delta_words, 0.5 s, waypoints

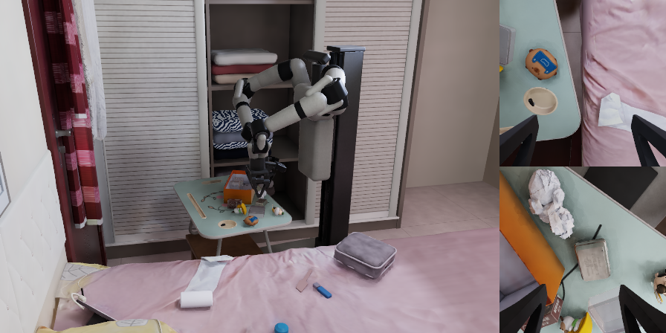R 52 753 1834, -1 100 9, 80 6 -59, 61. L 27 668 1565, -1 100 0, 21 0 -98, 79. Camera 851, 0 34 94, 100 0 0

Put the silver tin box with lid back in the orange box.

R right 4 up 3 near 15 tipaway 2 ccw 14 tipleft 4 open 2 L right 0 tipaway 0 open 1
